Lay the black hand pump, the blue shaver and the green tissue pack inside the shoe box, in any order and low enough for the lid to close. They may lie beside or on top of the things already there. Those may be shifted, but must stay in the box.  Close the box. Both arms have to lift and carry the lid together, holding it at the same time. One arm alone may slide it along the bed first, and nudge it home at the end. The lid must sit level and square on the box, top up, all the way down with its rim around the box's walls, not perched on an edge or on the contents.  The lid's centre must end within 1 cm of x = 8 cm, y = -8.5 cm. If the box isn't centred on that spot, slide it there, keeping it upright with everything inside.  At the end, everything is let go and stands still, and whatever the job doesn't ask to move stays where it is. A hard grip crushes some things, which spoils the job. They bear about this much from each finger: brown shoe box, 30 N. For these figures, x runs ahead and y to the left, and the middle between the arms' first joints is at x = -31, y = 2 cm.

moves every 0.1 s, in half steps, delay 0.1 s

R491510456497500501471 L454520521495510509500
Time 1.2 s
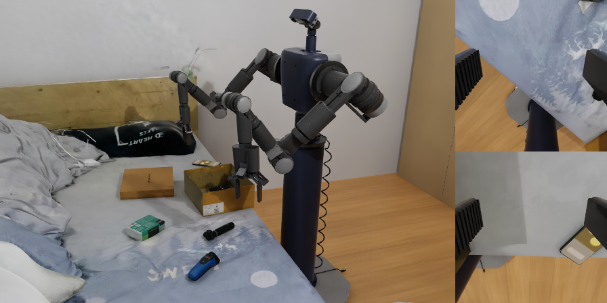C520 R445687782506600499467503595075e485653823 L517671586507600498413507548075e549648624

R484524413496498500471 L406536546489520517500
R487526393494496500460 L396544561491524518500
R487526393494496500471 L398546560492524516500e521528523
R488522391494496500473 L397546559489524517500e524530505
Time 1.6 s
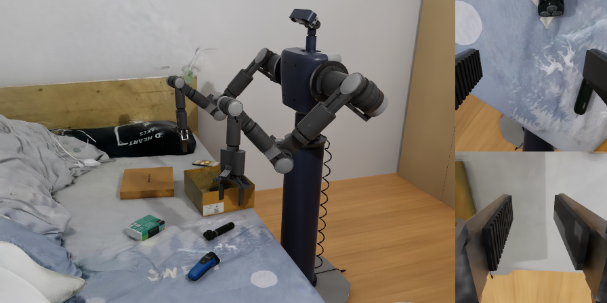C520 R441692764505600495467506594020e485653813 L495679597492599491421500561075e551652631

R487516393493496502486 L399546554487526517500
R486508390493496502491 L398546556489526517500
R488504391494496500500 L398544556489524517500e516516487
R486500388494496500500 L400546556489522517500e512512473
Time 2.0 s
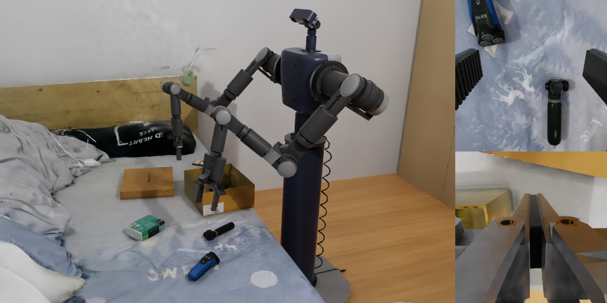C520 R437695741504599489465511593000e485650799 L472689609476596485434495575075e555656632

R485498387493496502500 L399546547485524516500
R486504394493496502500 L400544550487524517500
R487510397494496500500 L396542555489524517500e495494474
R492534414496496500500 L398544556489524517500e488486463
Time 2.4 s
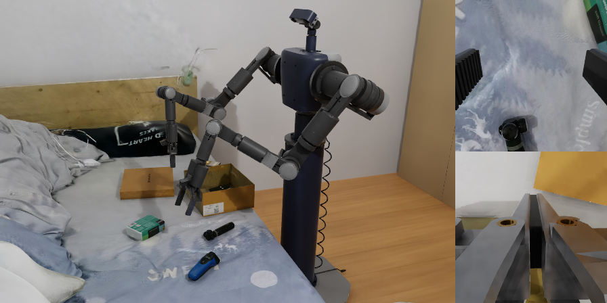C520 R432696719503599483464516592000e484645786 L449700620461590483449494586075e555657629

R496554430496496500500 L401544546485524516500
R501570451496496500500 L396542549487524517500
R503574469496496500500 L397540553487522517500e465466491
R506560485 L407534548490520515500e461460490
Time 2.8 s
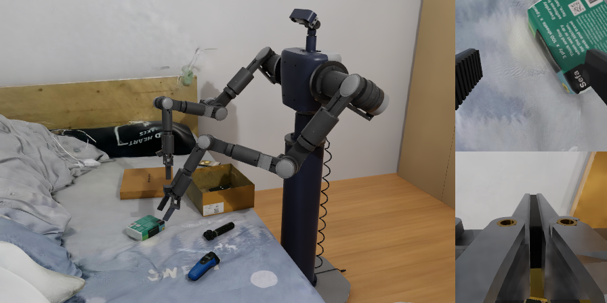C520 R429707707501598478462520590000e486643779 L427710631446582483464496593075e552653627

R507540492 L416526535489520513500
R504520495 L443516526492512510500
R504508500 L464504523495506507500
R504504501 L482500513e486482491
